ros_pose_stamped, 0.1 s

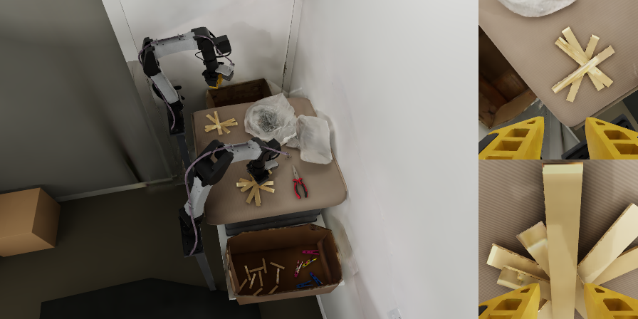R 325 -144 28, 1 1 -100, 40 -92 0, 32. L 232 292 214, 16 -21 -97, -60 -80 7, 32. Camera 107 -809 1262, 11 53 -84, 98 -21 0
right_pose: {position: {x: 0.3252, y: -0.1438, z: 0.0282}, orientation: {x: -0.979, y: -0.205, z: -0.004, w: 0.002}}
right_gripper: {position: 0.0320}
left_pose: {position: {x: 0.2324, y: 0.2923, z: 0.2141}, orientation: {x: 0.942, y: -0.308, z: 0.109, w: 0.073}}
left_gripper: {position: 0.0318}

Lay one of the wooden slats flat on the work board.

right_pose: {position: {x: 0.3168, y: -0.1483, z: 0.0198}, orientation: {x: -0.979, y: -0.205, z: 0.008, w: -0.002}}
right_gripper: {position: 0.0316}
left_pose: {position: {x: 0.2270, y: 0.2751, z: 0.1873}, orientation: {x: 0.902, y: -0.417, z: 0.077, w: 0.080}}
left_gripper: {position: 0.0314}
